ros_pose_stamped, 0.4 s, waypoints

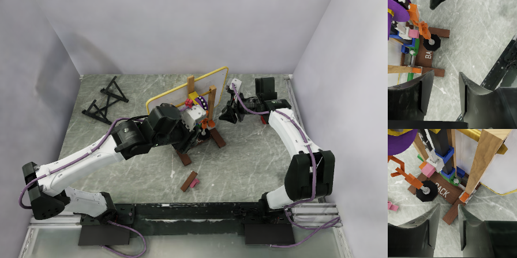R 342 -138 209, 31 83 -46, 92 -38 -6, 29. L 196 -15 279, 46 -68 -57, -82 -57 2, 41. Camera -180 -11 963, 51 -2 -86, -1 -100 1
right_pose: {position: {x: 0.3423, y: -0.1382, z: 0.2089}, orientation: {x: -0.716, y: -0.464, z: -0.419, w: 0.310}}
right_gripper: {position: 0.0295}
left_pose: {position: {x: 0.1962, y: -0.0154, z: 0.2795}, orientation: {x: 0.789, y: -0.405, z: 0.405, w: 0.223}}
left_gripper: {position: 0.0415}

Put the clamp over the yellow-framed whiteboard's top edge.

right_pose: {position: {x: 0.2070, y: -0.1147, z: 0.3313}, orientation: {x: -0.529, y: -0.645, z: -0.489, w: 0.257}}
right_gripper: {position: 0.0300}
left_pose: {position: {x: 0.0996, y: 0.0188, z: 0.1425}, orientation: {x: 0.807, y: -0.343, z: 0.445, w: 0.181}}
left_gripper: {position: 0.0416}
